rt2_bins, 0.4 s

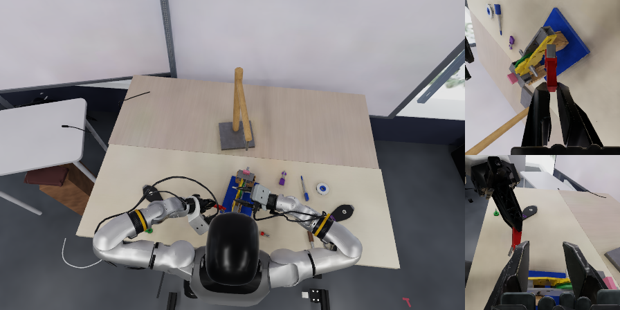R 229 -9 203, 26 91 -33, 96 -22 16, 34. L 205 76 157, 35 -61 -71, -31 64 -70, 9. Camera -91 8 1041, 49 1 -87, 7 -100 2

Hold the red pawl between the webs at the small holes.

0 128 128 127 127 128 129 146 143 109 153 173 71 77 255
